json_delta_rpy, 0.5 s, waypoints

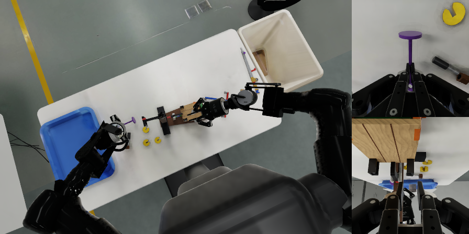R 302 -49 122, 6 79 -61, -100 7 0, 23. L 384 283 51, 26 4 -97, -96 -9 -26, 5. Camera 235 51 926, 11 -4 -99, -33 -94 0

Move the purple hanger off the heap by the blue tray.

{"right": {"position": {"x": -0.3, "y": 0.0, "z": -0.1}, "rotation": {"roll": 0.1, "pitch": 0.0, "yaw": 0.0}, "grip": 0.27}, "left": {"position": {"x": 1.4, "y": -3.4, "z": -17.6}, "rotation": {"roll": -0.2, "pitch": 0.3, "yaw": 0.5}, "grip": 0.00}}
